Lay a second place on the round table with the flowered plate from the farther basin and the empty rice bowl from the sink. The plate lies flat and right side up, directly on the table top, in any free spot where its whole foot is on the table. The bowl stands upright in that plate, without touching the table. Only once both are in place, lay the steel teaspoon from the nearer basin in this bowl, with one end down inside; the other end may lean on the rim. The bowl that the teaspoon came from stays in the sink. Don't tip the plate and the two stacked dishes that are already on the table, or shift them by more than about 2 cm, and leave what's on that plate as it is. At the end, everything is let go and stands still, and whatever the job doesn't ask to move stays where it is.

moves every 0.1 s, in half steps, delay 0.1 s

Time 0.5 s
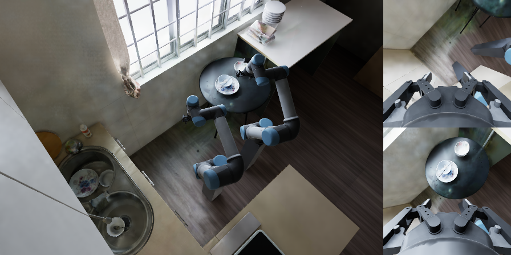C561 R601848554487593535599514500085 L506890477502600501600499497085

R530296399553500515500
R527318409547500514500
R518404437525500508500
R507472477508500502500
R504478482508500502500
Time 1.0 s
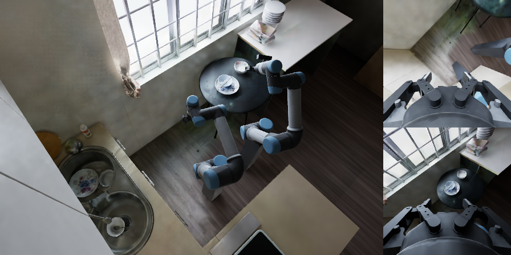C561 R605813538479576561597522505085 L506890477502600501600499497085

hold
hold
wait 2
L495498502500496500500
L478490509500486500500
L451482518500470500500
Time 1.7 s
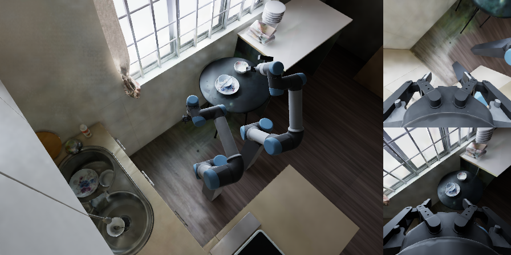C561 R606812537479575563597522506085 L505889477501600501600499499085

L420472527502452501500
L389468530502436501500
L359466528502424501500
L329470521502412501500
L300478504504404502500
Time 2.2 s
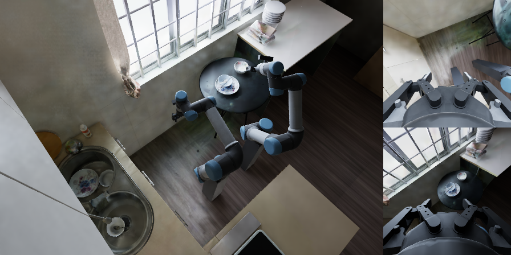C561 R606812537479575563597522506085 L483883483500600503591499541085

L275488482504396502500
L253500454504392502500
L241514423504388502500
L236530388504388502500
L244544354504390502500
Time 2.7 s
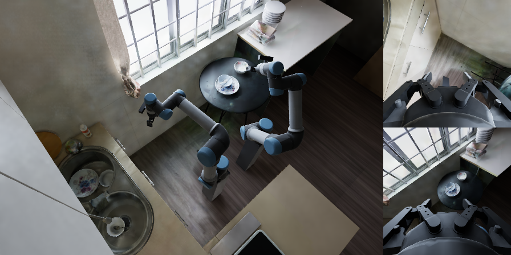C561 R606812537479575563597522506085 L430882475496600504532497595085

L259556325504394502500
L281564302504398502500
L308570292504406502500
L342572291504414502500
L376570305504426502500
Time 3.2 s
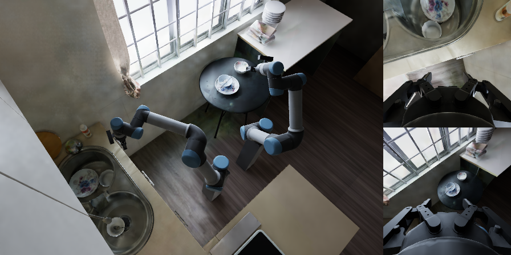C561 R606812537479575563597522506085 L380894434491600502454494589085

L406562329502440501500
L436548368502456501500
L464532415500472500500
L486516462500486500500
L496508489
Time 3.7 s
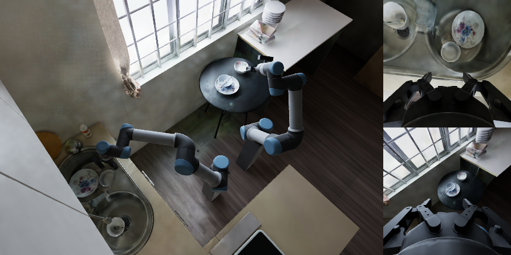C561 R606812537479575563597522506085 L363904403490599500424492565085

L500504500
L500504500
hold
L500504500
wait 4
L498504499
L491508500500494500500
L479516501499484502500
L468524502498474504500
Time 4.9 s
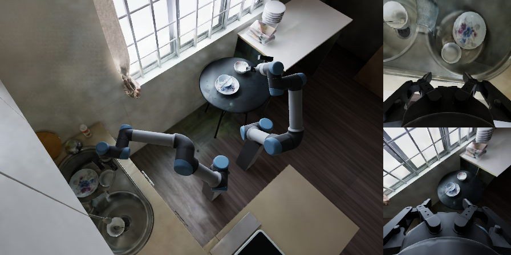C561 R606812537479575563597522506085 L362906402490599499422492562085

L458532504498468504500
L450540507499462506500
L445546508499456506500
L440554508498450508500
L436558508498446508500
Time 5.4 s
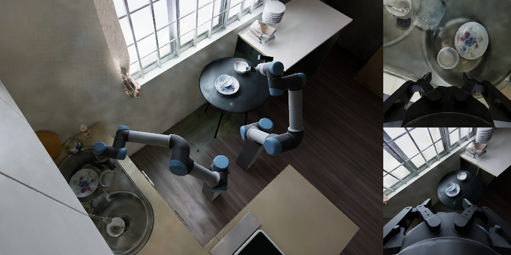C561 R606812537479575563597522506085 L353915403487599495408490538085

L435562510499444511500
L434566512500442513500
L436568513500442513500
L438570512500440513500
L441568511502442514500
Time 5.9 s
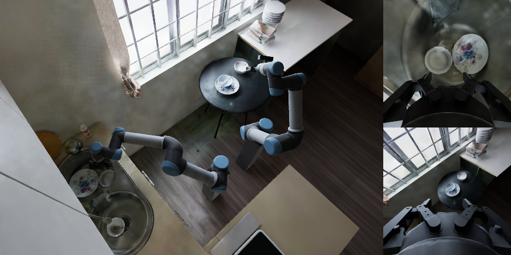C561 R606812537479575563597522506085 L338929405483598487402482495085

L445568513501444516500
L449564513503448517500
L456560512502452514500
L462554510505458513500
L467548508503464513500
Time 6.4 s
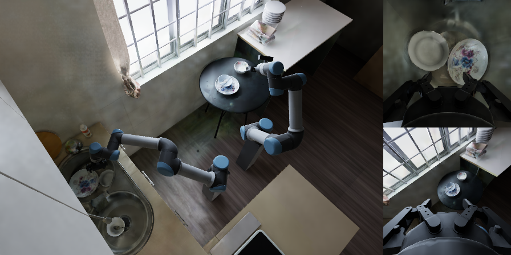C561 R606812537479575563597522506085 L327944407479596481415472456085

L474540507504470511500
L481528506500478509500
L488516505502486505500
L494506504501494503500
L496504503
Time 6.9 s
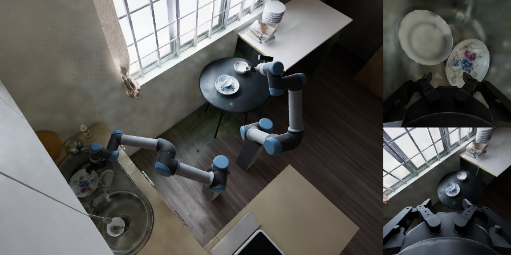C561 R606812537479575563597522506085 L323951408476595478427468440085

hold
hold
hold
hold
L496512498500500500460
L493522496499500502460
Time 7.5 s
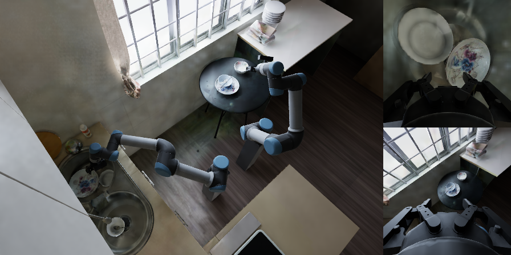C561 R606812537479575563597522506085 L323951409476595478427468439084

L492532494499500502460
L494524495499500502465
L495526493500502500480
L493528492500502500491
L491534491
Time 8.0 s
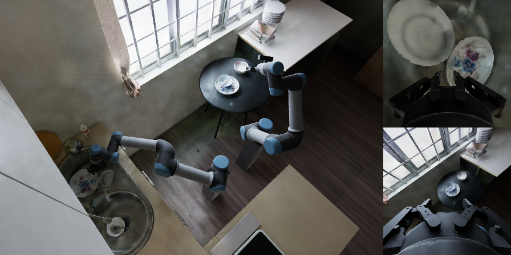C561 R606812537479575563597522506085 L321956408476594477428467440034

L492526494
L493524492
L493524492
L492532489
L493524492
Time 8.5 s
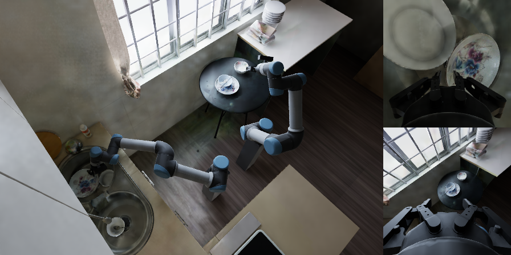C561 R606812537479575563597522506085 L319963406476594478427467440034

L494514495500500500466
L497504496500500500466
L499502497500500500468
L501500498500500500482
L501500498500500500484
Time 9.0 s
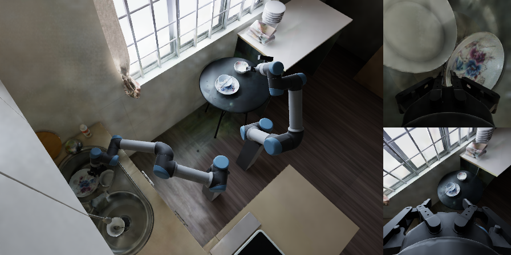C561 R606812537479575563597522506085 L319966406475594478427467440016

L501500498500500500484
L501500498500500500484
hold
L503480499
L503460499
L514424498
L523400498501500498485
L553384497504500497487
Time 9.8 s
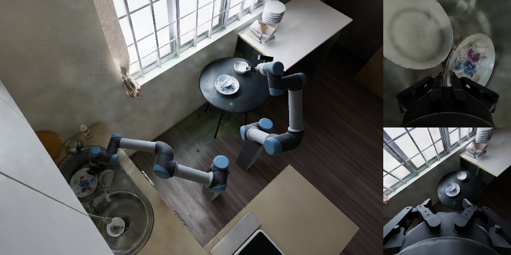C561 R606812537479575563597522506085 L320958406476594478427467440013

L572388498506500496488
L584384501506500496489
L574376503505500498489
L560368510505500498490
L549364513
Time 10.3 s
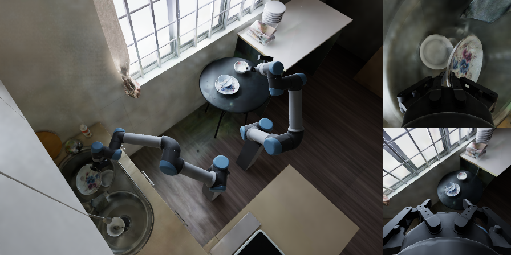C561 R606812537479575563597522506085 L333938406479596481426472439011

L539360519505500498490
L538358519505500498490
L537358520505500498490
L537360520504500500490
L533376519504500500490
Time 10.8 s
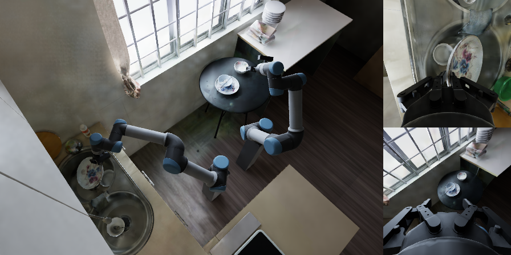C561 R606812537479575563597522506085 L343910409482597484425476438011

L529390514
L516432508
L506466505
L501494503
L502494501
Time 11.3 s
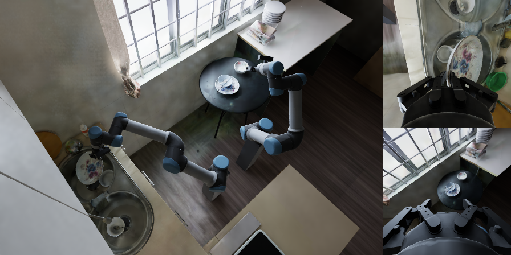C561 R606812537479575563597522506085 L348892412483598486425478438011

L502494501
L502490501
L502492501
L500492500
L500496500
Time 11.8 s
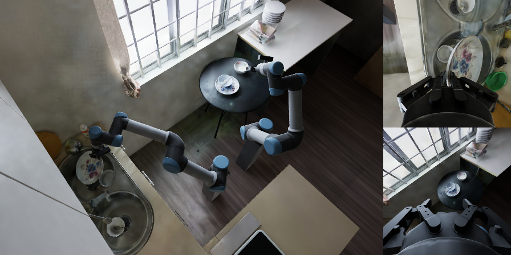C561 R606812537479575563597522506085 L348891412483598486425478438011

hold
hold
hold
hold
L501498507501502498490
L509490527503506499490
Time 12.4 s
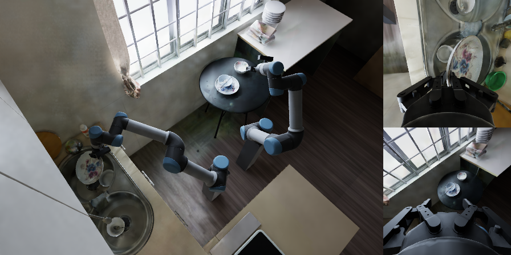C561 R606812537479575563597522506085 L348891412482597486425478438011

L520482559503512499490
L535476591502518501490
L551468619504526502490
L570464637505532503490
L590460652506536501490
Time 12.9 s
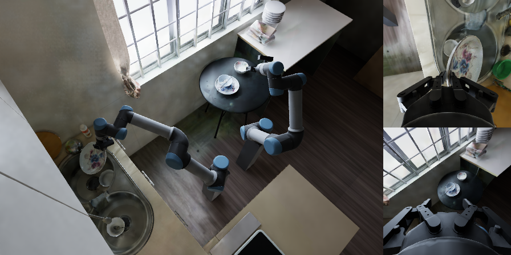C561 R606812537479575563597522506085 L355886429481598490418479447011

L612462658506538501490
L629466659506542501490
L649472654505544503490
L663480643505546503491
L677490630508546502491
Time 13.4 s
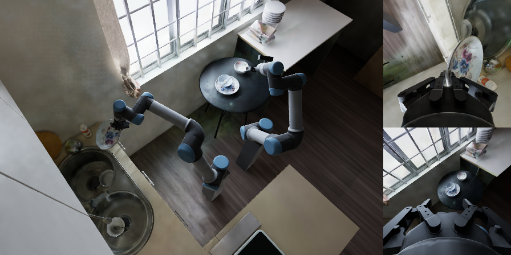C561 R606812537479575563597522506085 L382879464478598501406479474009

L683500613508548502491
L687510595508546502491
L686520576506546501491
L676530558506542501491
L662534542506540501491
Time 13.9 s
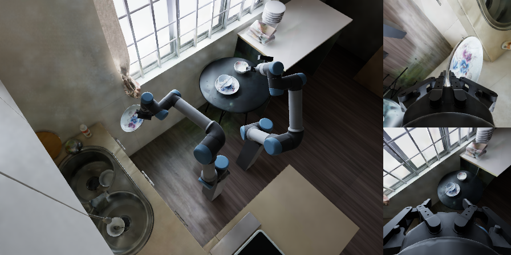C561 R606812537479575563597522506085 L419880485480597513402479504009

L645538527506534501491
L625536517504530500491
L602534510503524499491
L576526504503520499491
L546518502503512499491
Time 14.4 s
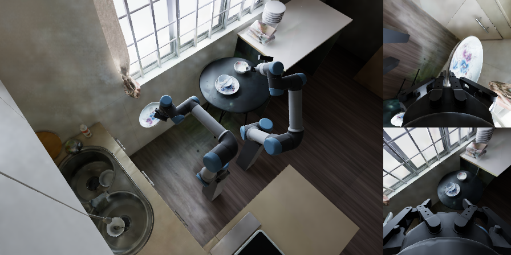C561 R606812537479575563597522506085 L452888492484596521407478530009

L520510501
L506506501
hold
hold
hold
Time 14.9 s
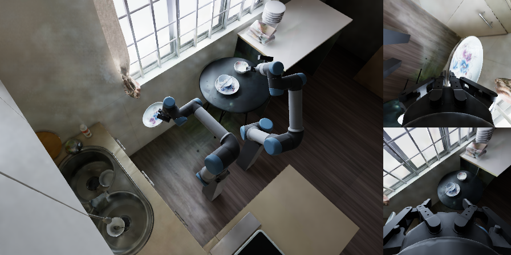C561 R606812537479575563597522506085 L456889492485596523408478533009

L505504513500504500491
L518508549502518501491
L543516604504536504491
L574526657508556506491
L613534701510572507491
L656542726513588506491
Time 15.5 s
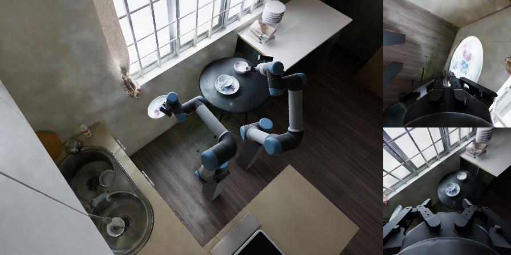C561 R606812537479575563597522506085 L463892507487595528416475549009

L702548741516600508491
L644532656513566506491
L674536649513570506491
L721544649517580506491
L700540632513574504491
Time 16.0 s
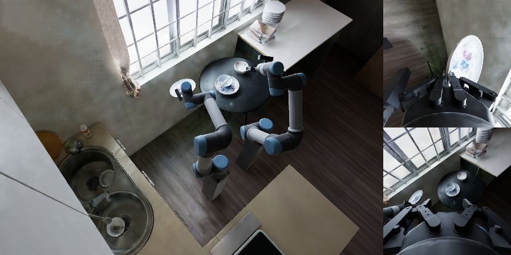C561 R606812537479575563597522506085 L502900553506591542466463586009

L720540611515574505491
L756544595519580507491
L733540584518572504491
L733538553519568503491
L750542532519572503491
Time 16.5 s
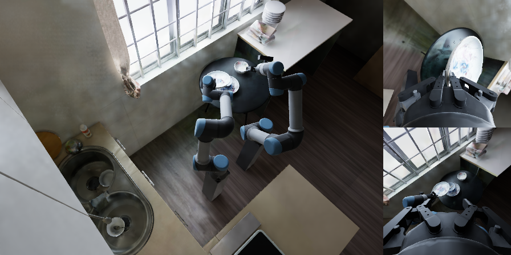C561 R606812537479575563597522506085 L555909577528585544520450584009

L726538525518564504491
L707536502517558502491
L698532487518556500491
L745540474521568499491
L684532470515552501491
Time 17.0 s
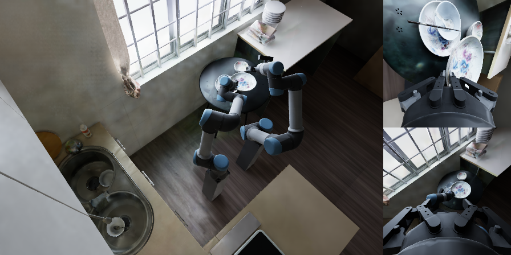C561 R606812537479575563597522506085 L606917579548580537557440556009

L613522478509532500491
L550512489504514500491
L513506497
L502504501
hold
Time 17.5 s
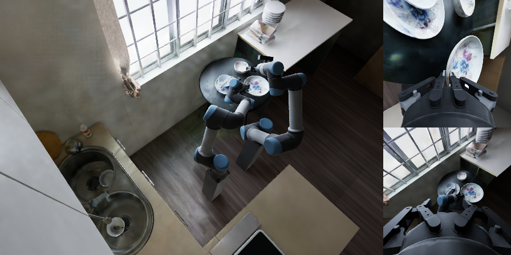C561 R606812537479575563597522506085 L625920576554577533566437540009

hold
hold
hold
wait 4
L500512500
L500524500499500502491
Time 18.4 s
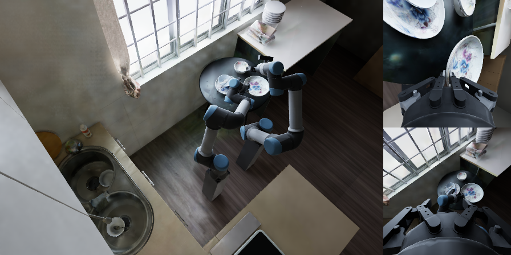C561 R606812537479575563597522506085 L625920576554577533566437540009

L501534498
L499536497
L499536497
L498538499499500502491
L498530499
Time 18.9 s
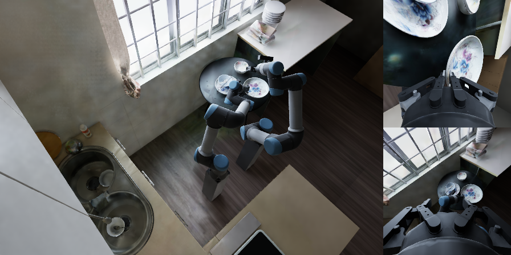C561 R606812537479575563597522506085 L625927576554578532567437540009

L496530498
L497532496499500502491
L497538496
L499540497498500504491
L496538498
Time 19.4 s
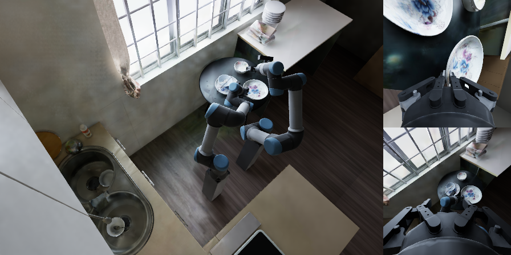C561 R606812537479575563597522506085 L625932576553578532567438540009

L496538498
L496530498
L496530498
L496532498498500504491
L497538496
